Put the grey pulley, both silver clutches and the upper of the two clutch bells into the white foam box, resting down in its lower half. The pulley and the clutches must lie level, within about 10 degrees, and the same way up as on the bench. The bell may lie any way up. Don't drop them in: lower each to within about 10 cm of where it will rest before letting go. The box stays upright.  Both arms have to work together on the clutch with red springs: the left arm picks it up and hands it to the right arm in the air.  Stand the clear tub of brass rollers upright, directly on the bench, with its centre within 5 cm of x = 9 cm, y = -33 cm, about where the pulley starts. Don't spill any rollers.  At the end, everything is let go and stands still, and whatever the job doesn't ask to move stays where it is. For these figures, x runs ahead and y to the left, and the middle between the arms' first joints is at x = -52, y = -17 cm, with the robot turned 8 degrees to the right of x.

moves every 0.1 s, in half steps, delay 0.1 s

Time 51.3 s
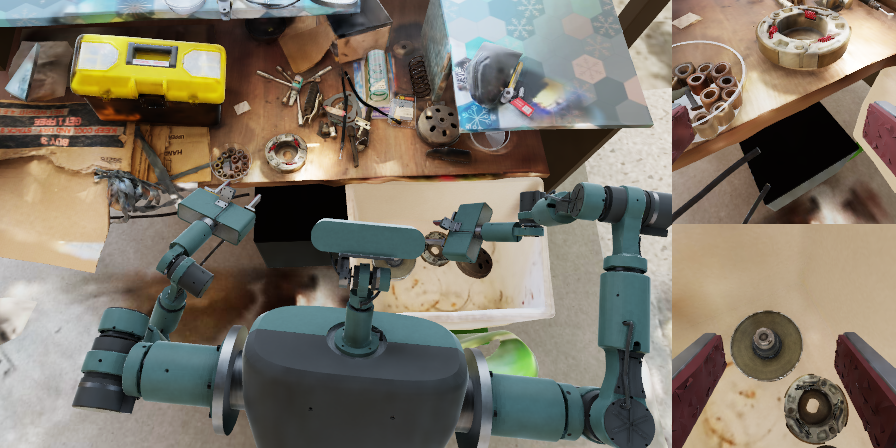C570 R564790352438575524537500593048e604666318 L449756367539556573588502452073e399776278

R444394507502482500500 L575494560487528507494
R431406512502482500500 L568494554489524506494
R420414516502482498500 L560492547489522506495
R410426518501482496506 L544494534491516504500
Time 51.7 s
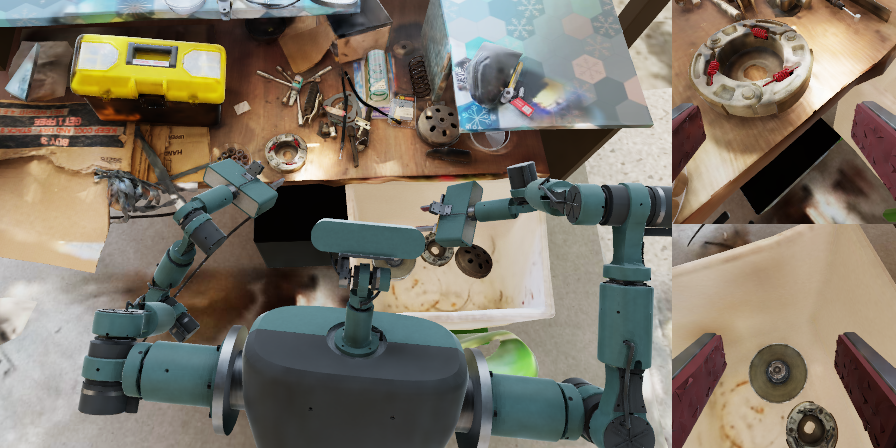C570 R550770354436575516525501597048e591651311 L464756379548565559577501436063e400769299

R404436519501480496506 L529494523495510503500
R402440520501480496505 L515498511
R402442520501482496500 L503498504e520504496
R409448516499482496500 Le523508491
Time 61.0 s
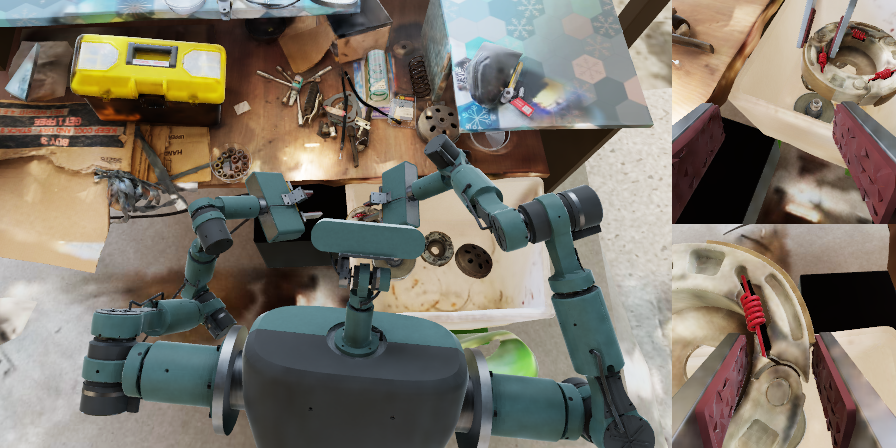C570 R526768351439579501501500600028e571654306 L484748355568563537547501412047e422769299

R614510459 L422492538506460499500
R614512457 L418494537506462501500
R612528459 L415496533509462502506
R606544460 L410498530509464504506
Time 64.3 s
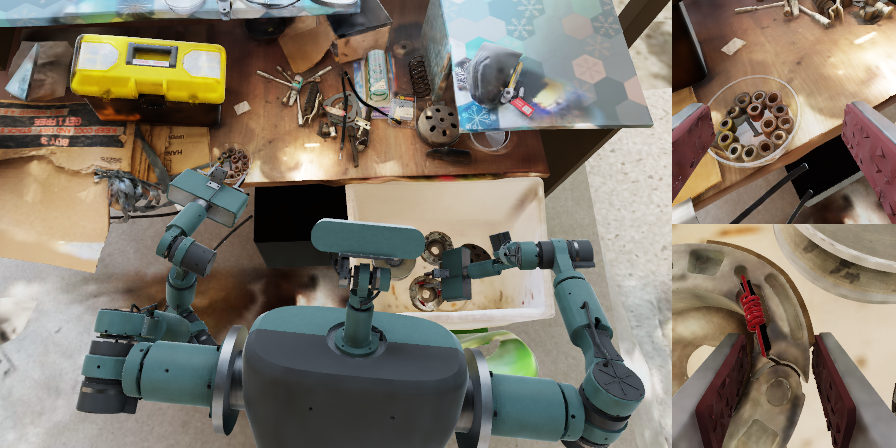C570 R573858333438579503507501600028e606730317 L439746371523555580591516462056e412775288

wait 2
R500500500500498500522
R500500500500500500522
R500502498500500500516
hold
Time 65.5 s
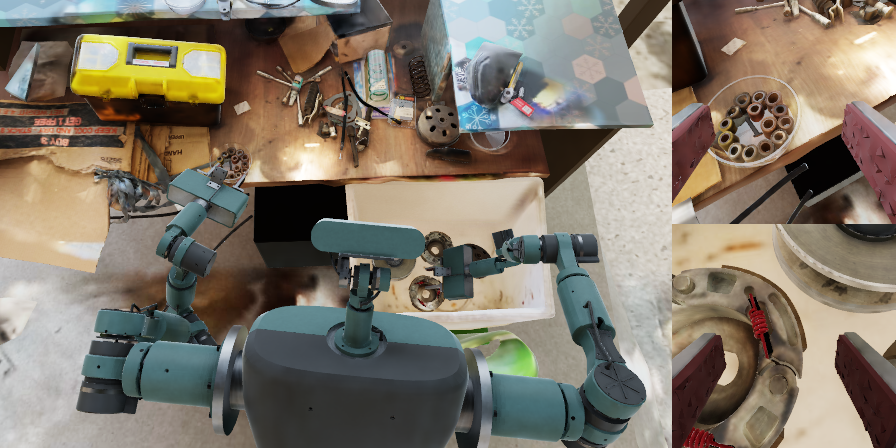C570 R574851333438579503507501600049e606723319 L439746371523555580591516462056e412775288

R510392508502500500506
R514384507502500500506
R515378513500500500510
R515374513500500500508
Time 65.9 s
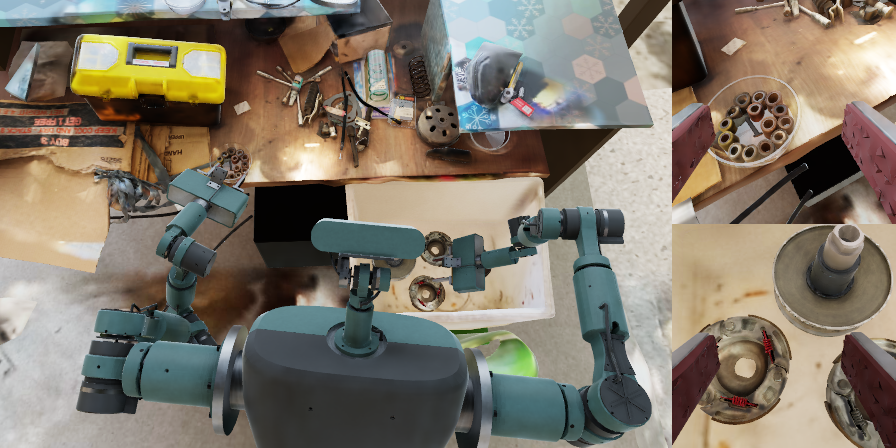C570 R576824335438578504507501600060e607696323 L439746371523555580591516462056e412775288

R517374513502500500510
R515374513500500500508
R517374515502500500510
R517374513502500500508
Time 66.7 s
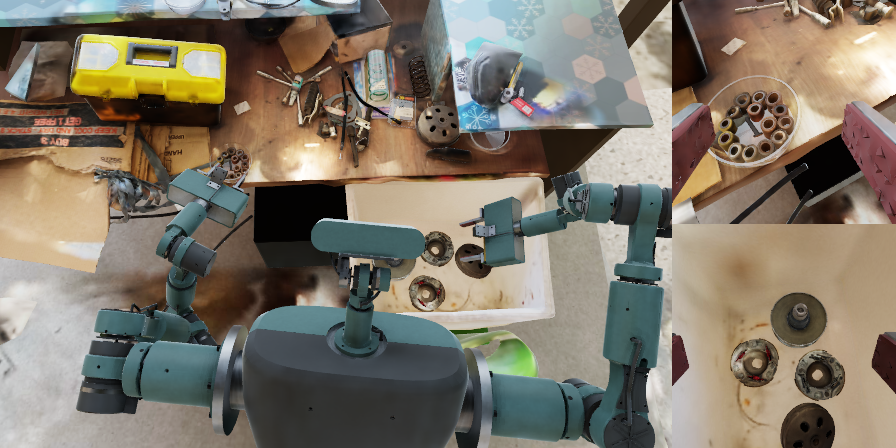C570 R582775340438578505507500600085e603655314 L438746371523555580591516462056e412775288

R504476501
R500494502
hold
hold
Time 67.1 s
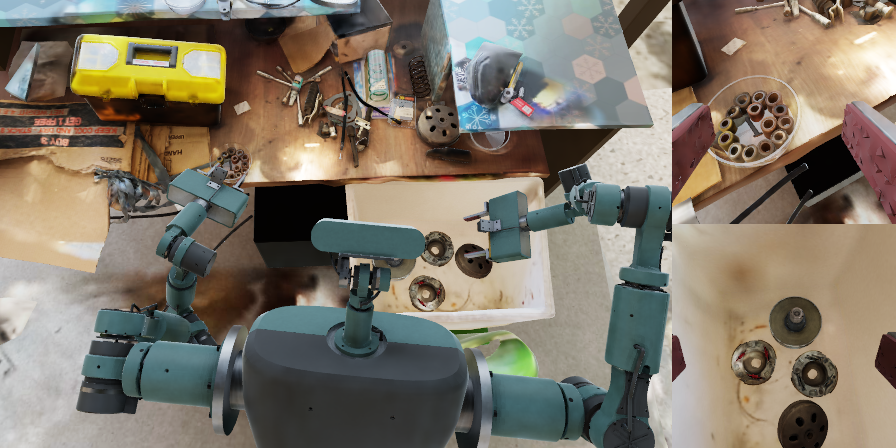C570 R582772340438578504507500600086e602651312 L438746371523555580591516462056e412775288

L507512513
L512524528
L516538540498500500489
L520546549500500500489
L522548549500500500488
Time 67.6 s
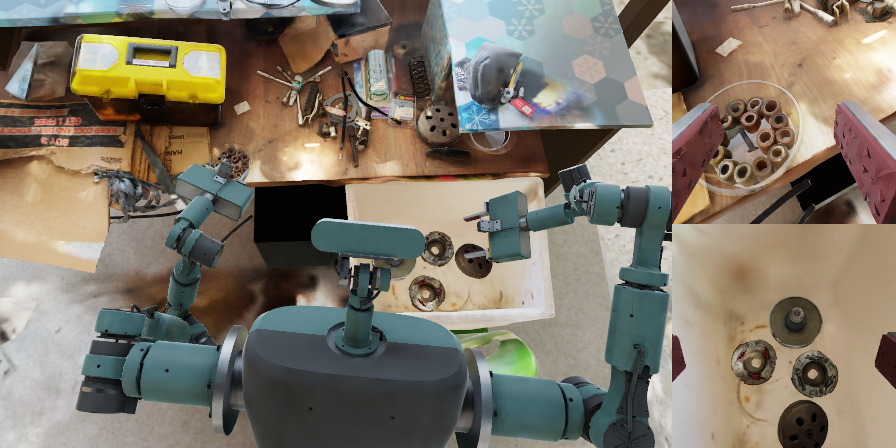C570 R582772340438578504507500600086e602651312 L442753380523554581591517462045e411775285

L519550545498500498491
L513546532500500500495
L508542519
L506538511
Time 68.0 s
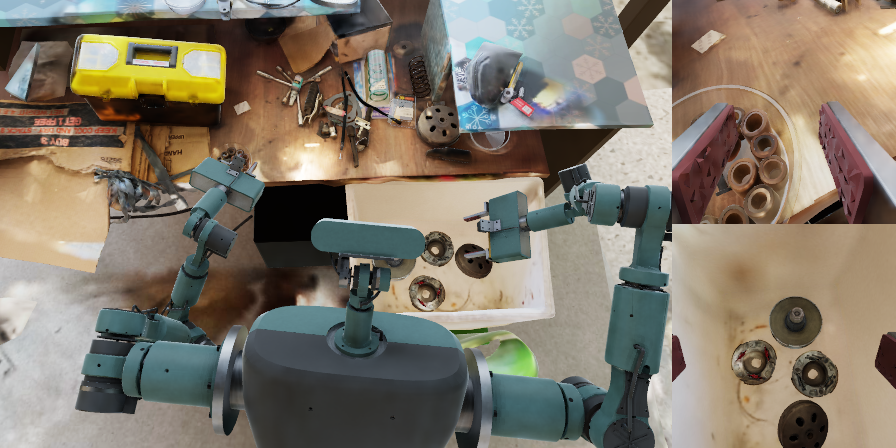C570 R582772340438578504507500600086e602651312 L445762387524555580591517462035e411776282

L503532505
L500518502500500498466
L500506500498500498466
L500502500498498500482
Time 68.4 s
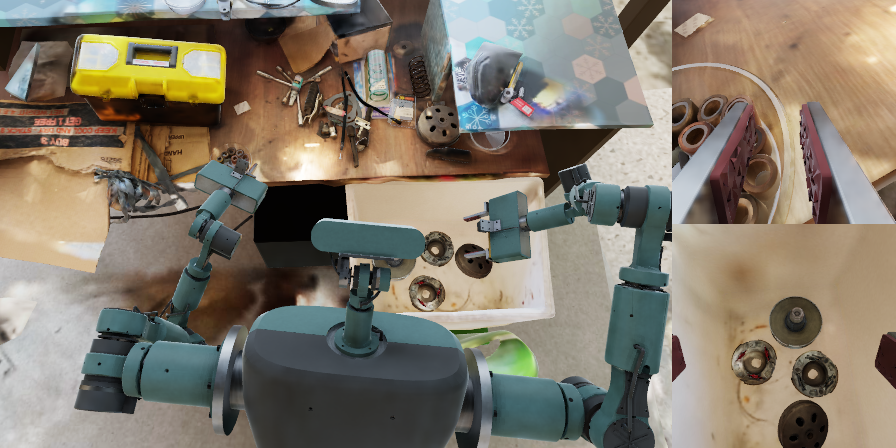C570 R582772340438578504507500600086e602651312 L445767388523555580591516462012e410777279

hold
hold
hold
hold
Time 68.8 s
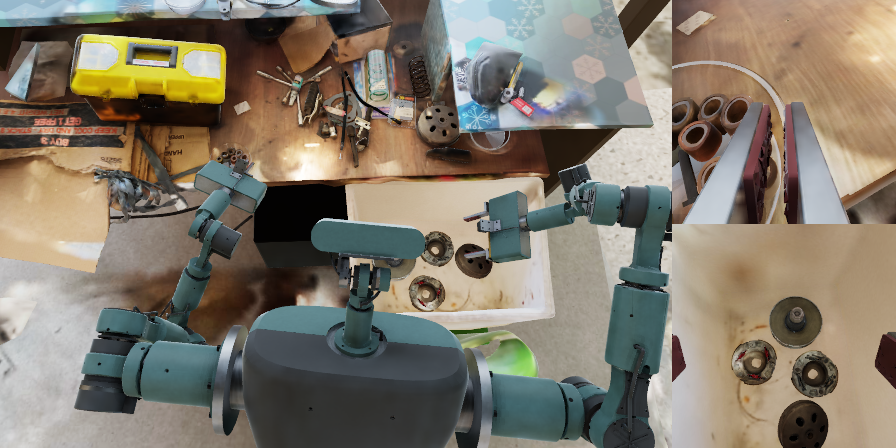C570 R582772340438578504507500600086e602651312 L445767388523555580591516463005e411777280

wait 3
L500482498
L500464498
L507454493
L512444489
L513452491
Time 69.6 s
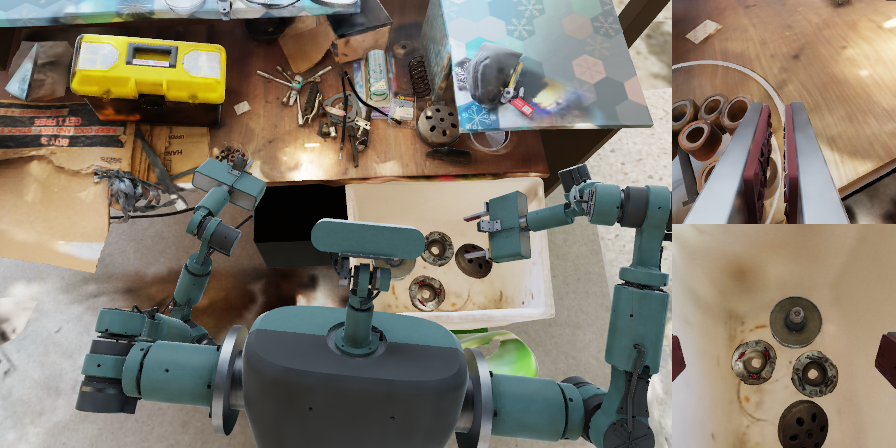C570 R582772340438578504507500600086e602651312 L446760386522557579592515464005e413775285

L511464494
L505480497
L502494500
hold
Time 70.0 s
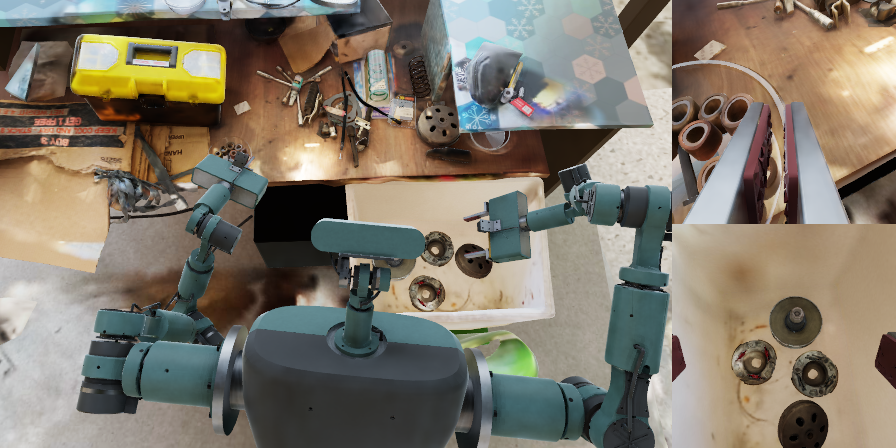C570 R582772340438578504507500600086e602651312 L447755385522557579592515464005e416774289

hold
L520496496
L542492494
L574488491502502500496
L596486491
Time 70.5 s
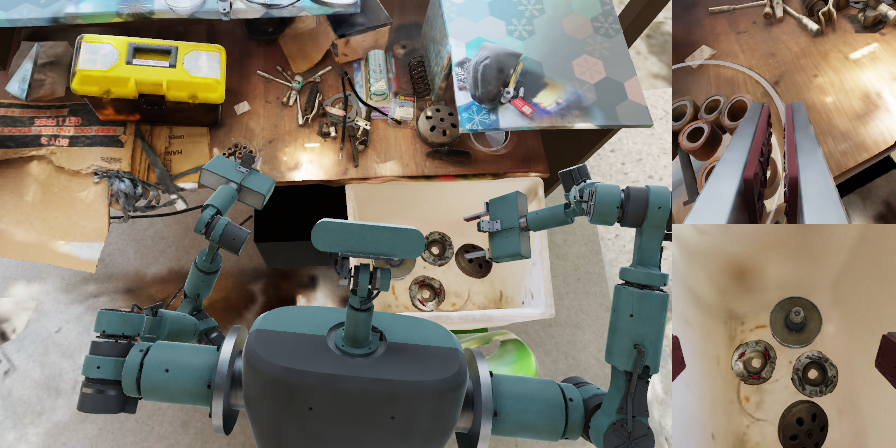C570 R582772340438578504507500600086e602651312 L456753384523556580592515463005e422773290

L606488501500506500496
L608492511500510500496
L608494517500512500496
L606496521500514500496
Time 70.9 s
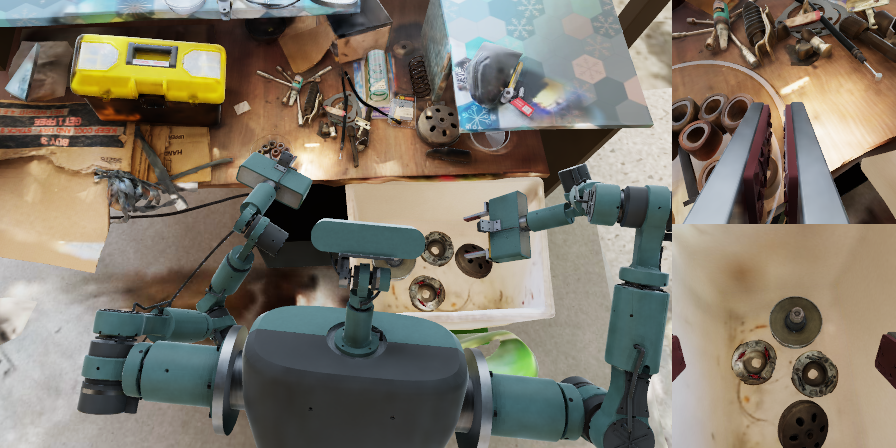C570 R582772340438578504507500600086e602651312 L480752386527556578589515458005e433769293

L607496523502514500496
L609496523502514500496
L609498523500514500496e559468509
L607498523500514500496e564464505
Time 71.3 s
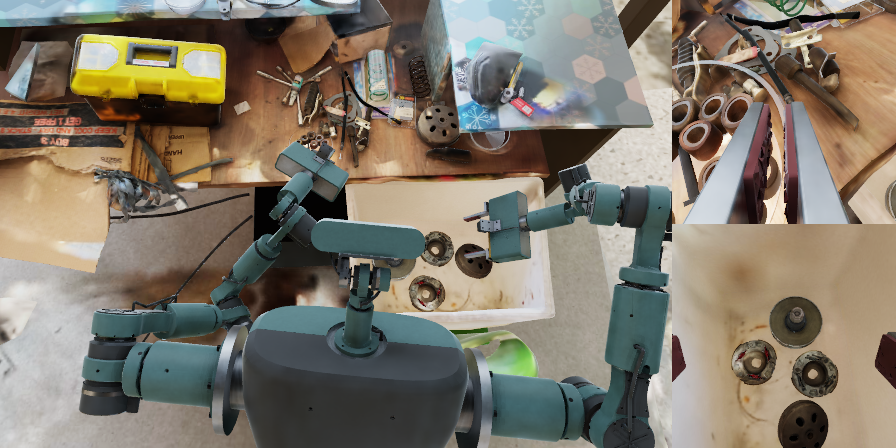C570 R582772340438578504507500600086e602651312 L504752391536556575584516448005e442763298

L608496521502514500496
L607496523502514500496
L607496523500514500496
L607494523500514500496e564444505
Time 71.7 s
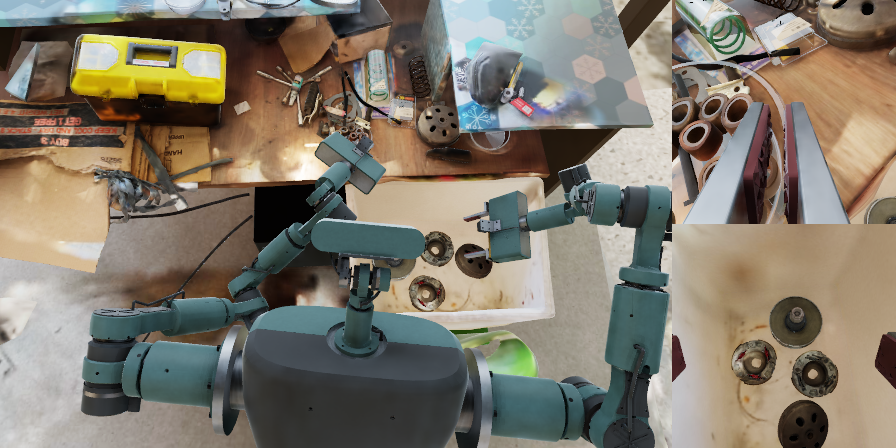C570 R582772340438578504507500600086e602651312 L527753396543556571578516440005e454754301

L600504521502512500496e564448493
L595518514500510500496
L573536506502508500496
L546552503
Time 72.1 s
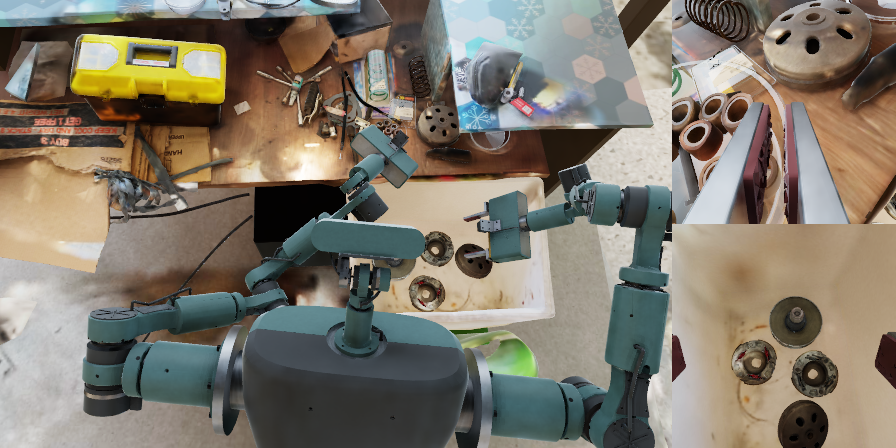C570 R582772340438578504507500600086e602651312 L547756399549555568573516434005e463746301

L526552499e515498483
L516544497e514500481
L507524496
L502504500
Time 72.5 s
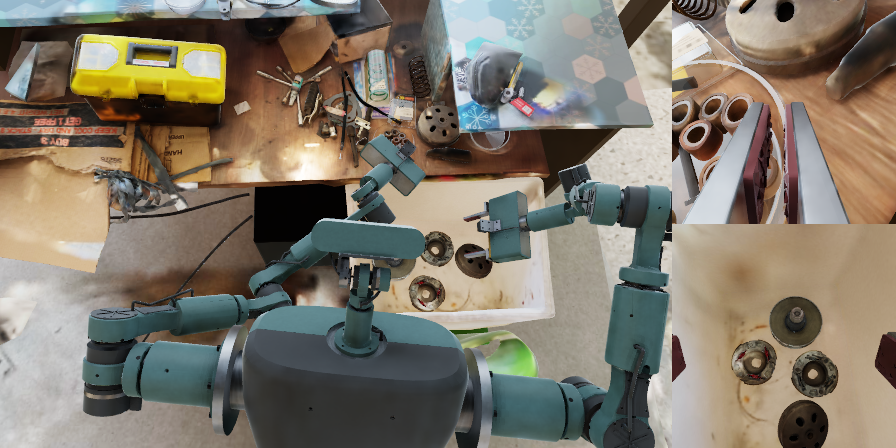C570 R582772340438578504507500600086e602651312 L550767399549556567574516434005e465745300

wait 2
L500502500
L500506500
L502508500
L500508500
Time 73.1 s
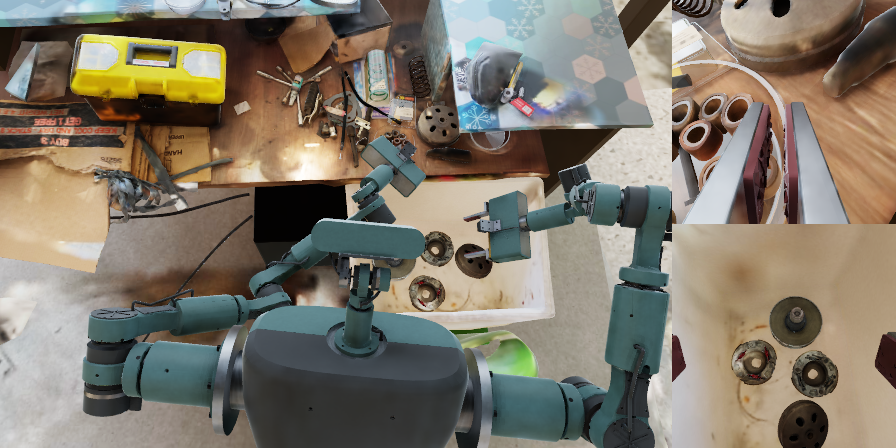C570 R582772340438578504507500600086e602651312 L550767399549555568573516434005e465745299

L500508500
L500508500
L500508500
L500508500e508498490
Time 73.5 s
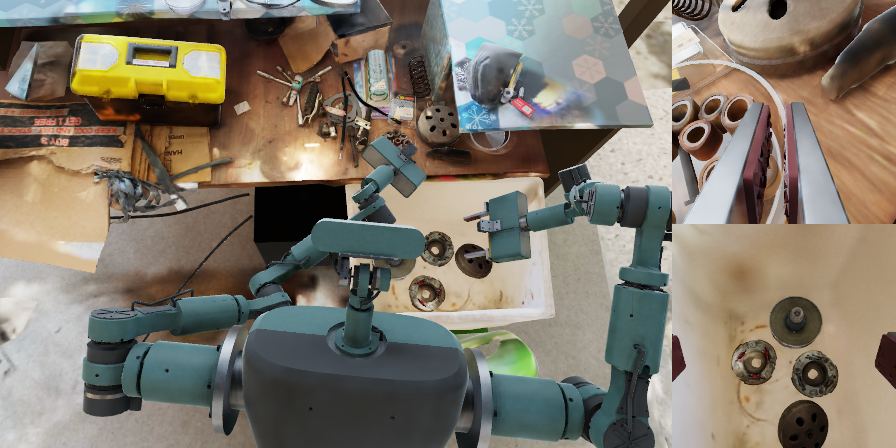C570 R582772340438578504507500600086e602651312 L551767399549554568573516434005e465745299

L500508500e508498490
L500500500
L500500500
hold
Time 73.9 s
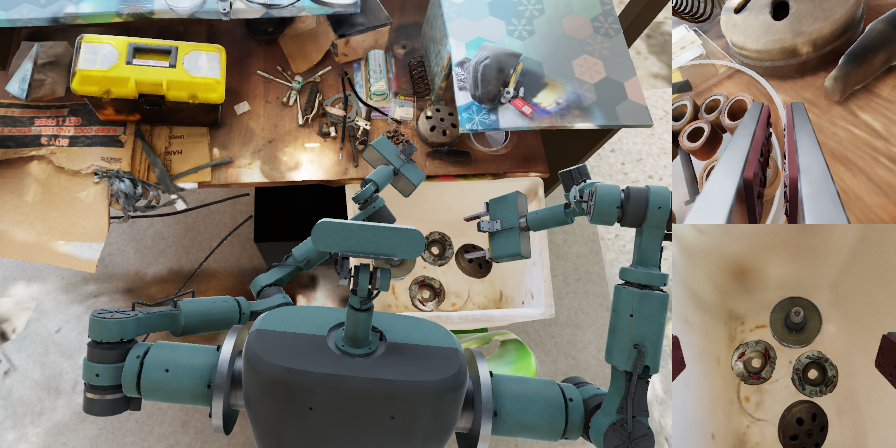C570 R582772340438578504507500600086e602651312 L551767399549554568573517434005e466745298

hold
L500500500500500500528
L500502500500500500528
L500500500500500500518
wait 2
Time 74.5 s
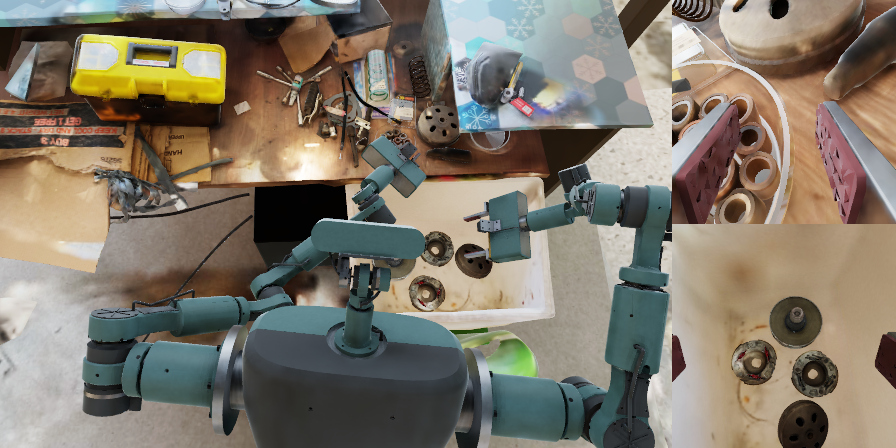C570 R582772340438578504507500600086e602651312 L551768399549554568573517434032e466745298

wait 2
L498482500
L496462499
L481450487499500496510
L469444476500498492510
L446450456499496486523
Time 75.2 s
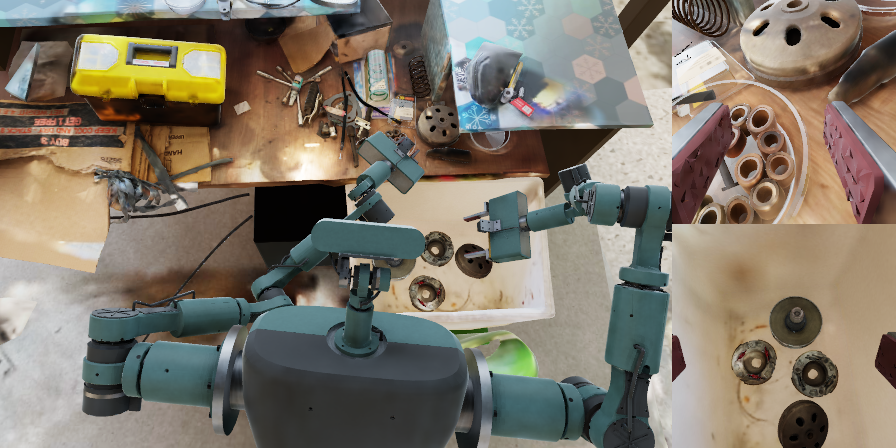C570 R582772340438578504507500600086e602651312 L546757397550552569575514435042e465748294

L429458441498496480520
L431468441498496480523
L438472447499498484517
L456478462498498488512
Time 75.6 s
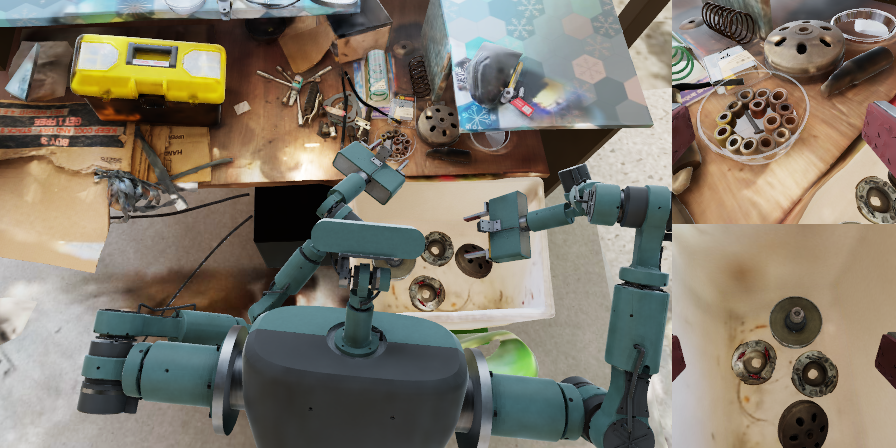C570 R582772340438578504507500600086e602651312 L534749386555546570577504437077e463756285

L472488475498498492507
L487494488
L497502496
hold
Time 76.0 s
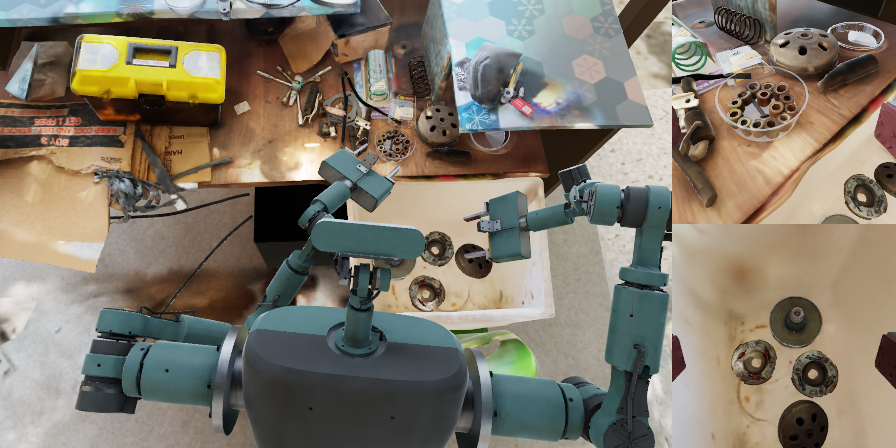C570 R582772340438578504507500600086e602651312 L528746382557544570578499438086e461760280

hold
hold
hold
hold
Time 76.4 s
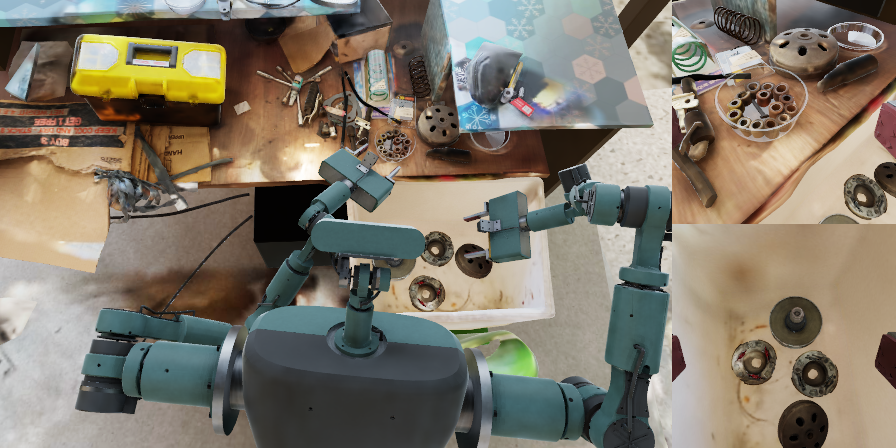C570 R582772340438578504507500600086e602651312 L528746382557544570578499437086e461760280

hold
hold
hold
hold
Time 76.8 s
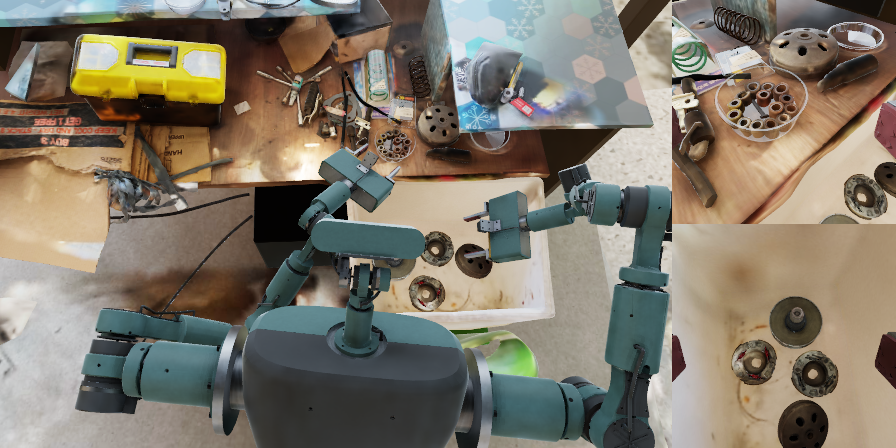C570 R582772340438578504507500600086e602651312 L528746382557544570578499437086e461760280

hold
hold
hold
hold
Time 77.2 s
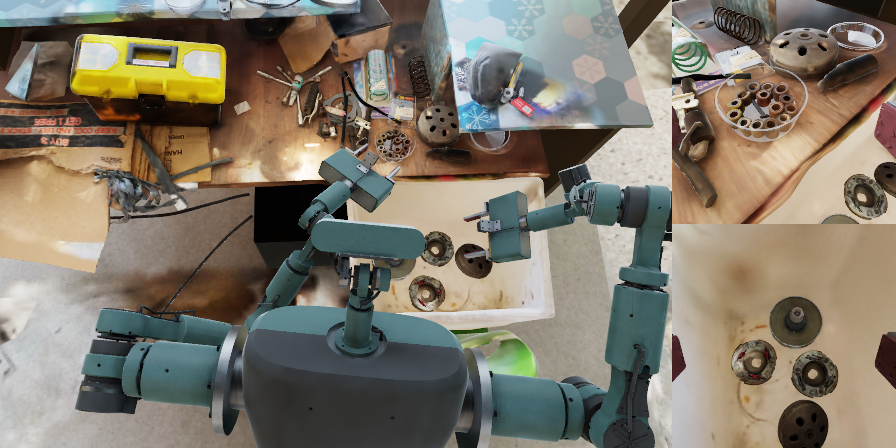C570 R582772340438578504507500600086e602651312 L528746382557544570578499437086e461760280

done
